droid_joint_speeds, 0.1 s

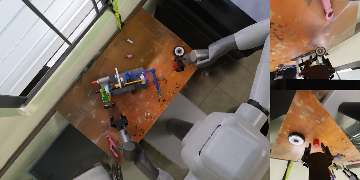R joints 85 69 -127 -115 -99 -36 11, 316 -256 28, 20 17 -96, -68 73 -1, 45. L joints 14 11 0 -123 -133 -43 62, 395 179 86, 58 -27 -77, 68 68 28, 43. Camera 368 78 1330, 3 -6 -100, -78 -62 1

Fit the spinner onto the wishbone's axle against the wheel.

[-0.04, -0.03, 0.01, 0.03, 0.00, 0.03, 0.00, 0.40, 0.00, 0.00, 0.00, 0.00, 0.00, 0.00, 0.00, 0.43]
